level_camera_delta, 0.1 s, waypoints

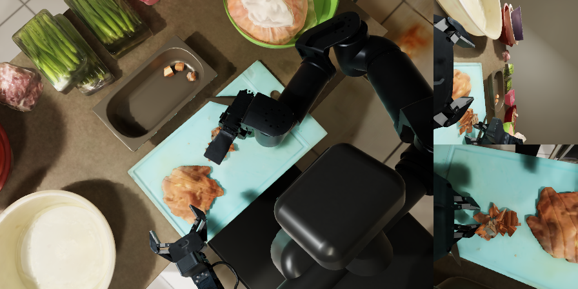R 53 988 198, 1 100 0, -85 1 52, 37. L -120 873 -38, -53 24 81, 84 1 55, 107. Camera 1012, 0 99 16, 100 0 0

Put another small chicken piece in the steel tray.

R496500494500499500501
